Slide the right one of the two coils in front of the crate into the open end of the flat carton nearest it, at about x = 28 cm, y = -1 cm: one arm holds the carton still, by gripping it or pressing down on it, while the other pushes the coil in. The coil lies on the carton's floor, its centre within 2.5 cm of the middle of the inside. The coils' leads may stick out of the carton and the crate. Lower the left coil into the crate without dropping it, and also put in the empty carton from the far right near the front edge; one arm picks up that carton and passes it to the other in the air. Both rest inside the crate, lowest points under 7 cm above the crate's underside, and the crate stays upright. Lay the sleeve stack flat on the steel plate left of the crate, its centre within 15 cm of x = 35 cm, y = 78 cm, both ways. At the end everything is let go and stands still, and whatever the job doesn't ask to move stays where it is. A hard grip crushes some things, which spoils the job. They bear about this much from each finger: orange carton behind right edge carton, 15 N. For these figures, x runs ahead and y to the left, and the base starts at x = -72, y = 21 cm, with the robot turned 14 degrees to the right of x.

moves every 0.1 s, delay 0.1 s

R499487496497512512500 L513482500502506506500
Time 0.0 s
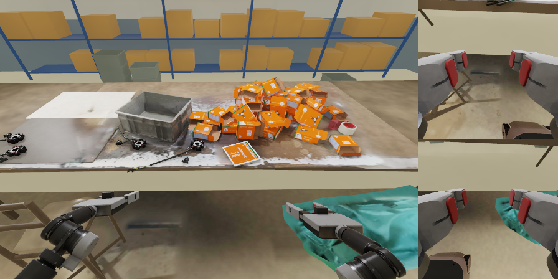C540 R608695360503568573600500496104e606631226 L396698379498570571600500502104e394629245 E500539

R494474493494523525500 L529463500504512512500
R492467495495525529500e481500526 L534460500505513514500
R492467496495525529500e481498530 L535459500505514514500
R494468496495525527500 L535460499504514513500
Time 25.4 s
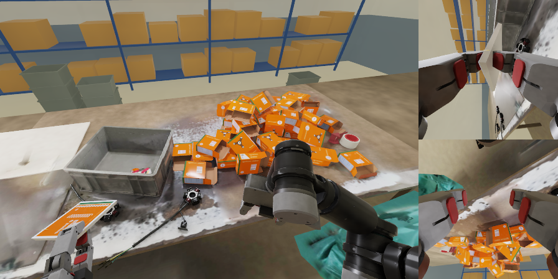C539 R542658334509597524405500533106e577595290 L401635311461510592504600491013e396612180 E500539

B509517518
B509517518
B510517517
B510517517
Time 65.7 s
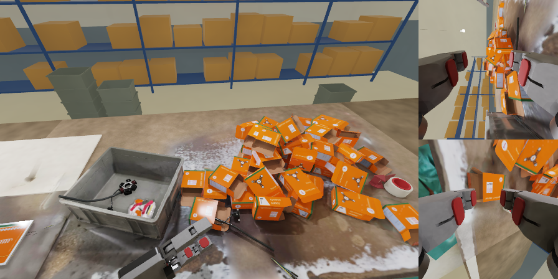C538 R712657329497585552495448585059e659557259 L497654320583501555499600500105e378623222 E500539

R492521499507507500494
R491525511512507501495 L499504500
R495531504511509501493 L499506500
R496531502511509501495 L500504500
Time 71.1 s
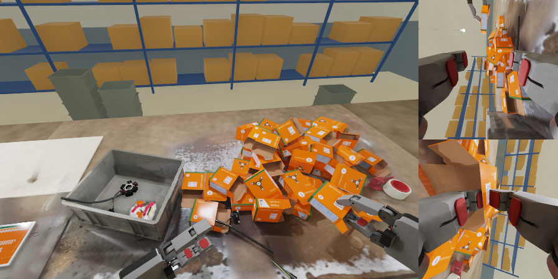C538 R611645342448526582486404522007e667559246 L500658318582501557499600500105e383625218 E500539

R447498498500490499500
R447500498500490500500
R446501498499490500500e494502521
R446502497499490498500
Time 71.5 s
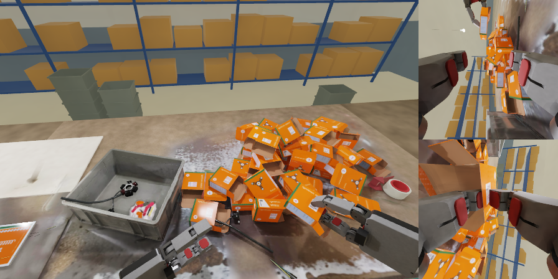C538 R587645340437528572481404521007e665559252 L500658318582501557499600500105e383625218 E500539

R446502497499490498500
R446503497498490499500
R446504497498490498500
R446504496498490498500
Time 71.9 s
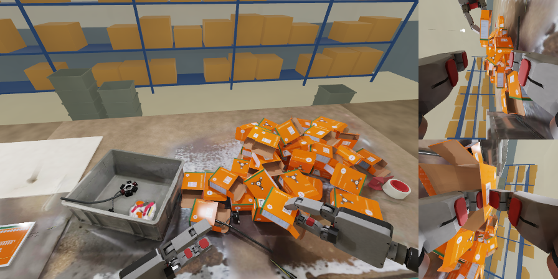C538 R564648338428533561475406521007e661560262 L500658318582501557499600500105e383625218 E500539

R446504496498490498500
R446504496498490498500
R445504496498489498500
R469502498499494499500e483498522
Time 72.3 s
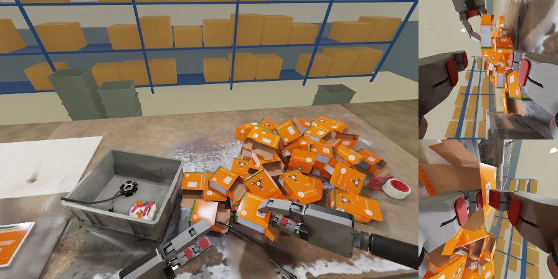C538 R540650336420537548469407520007e655562272 L500658318582501557499600500105e383625218 E500539

R492499499
hold
hold
hold
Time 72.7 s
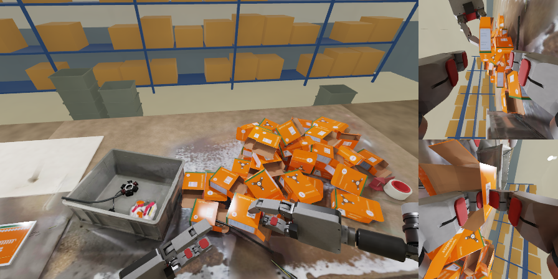C538 R538650336420536547469407519007e652561276 L500658318582501557499600500105e384626219 E500539

L514497506499500498493
L528495513498501497493
L530494515499501497487
L527495515499500498488
L524496514499500499489
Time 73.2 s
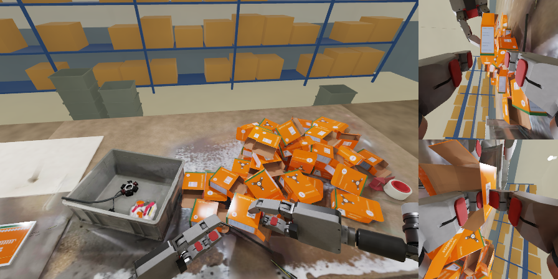C538 R538650336420536547469407519007e652561276 L511656325582499557503600498080e392628224 E500539

L522496514500500499493
L521498514501500500495
L521498514501500500491
L512498508500500500488
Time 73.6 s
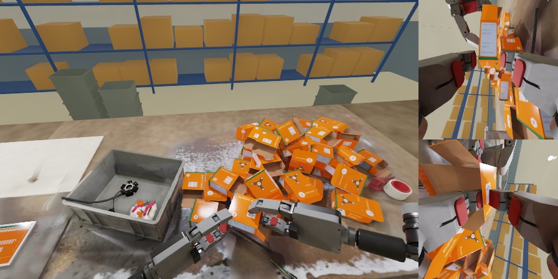C538 R538650336420537547469407519007e652561276 L520656331582498557504600498061e399629229 E500539

L503498502500500500493
L500499500500500500492
L500499500500500500490
L500499500500500500508
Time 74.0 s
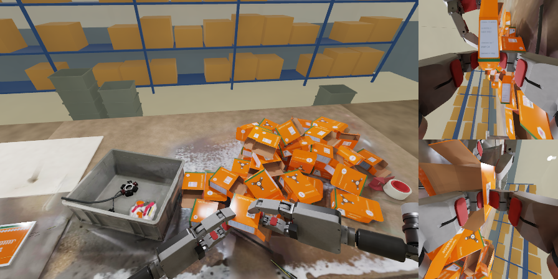C538 R537650336419536547469407519007e652562276 L521655331582498557504600499043e401629231 E500539

hold
hold
L500500500500500500505
hold
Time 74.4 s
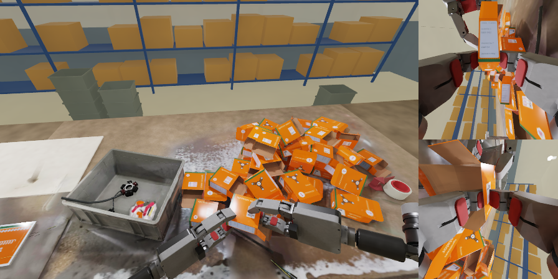C538 R537650336419536547469407519007e652561276 L521655331582498557503600498042e401629231 E500539

hold
R500499500500500500512
R500499500500500500512
R500498500500500500514
R500498500500500500512
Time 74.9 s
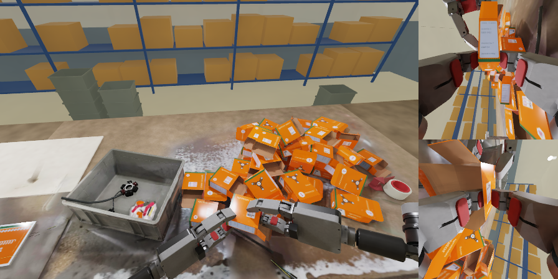C538 R538650336420536547469407519022e652561276 L521655331582498557503600498042e401629231 E500539

R511498496
R522497492
R526497491 L500499500
R525497491
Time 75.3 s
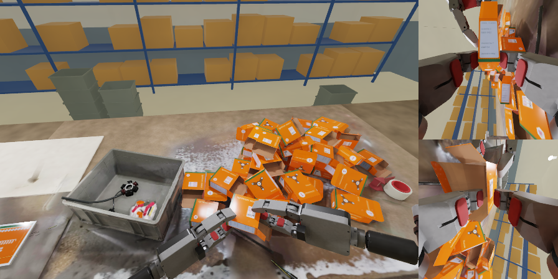C538 R545649334420537547468407519027e654558273 L521655331582498557504600498042e401629231 E500539

R526496491500500499508
R527495491500500500511
R528494491500500500532 L490488505490495498500
R528493490500500500532 L480477510480490496500
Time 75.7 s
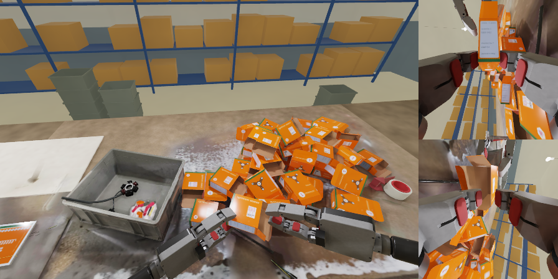C538 R557647329420537547468407519055e658553267 L520653332581501559505600492042e403629226 E500539

R529491490501500500540 L476473510479489496500
R530491490501500499540 L476473511479488496500
R517495495500501500519 L474474513479488496500
R504499500 L470476514479489496500
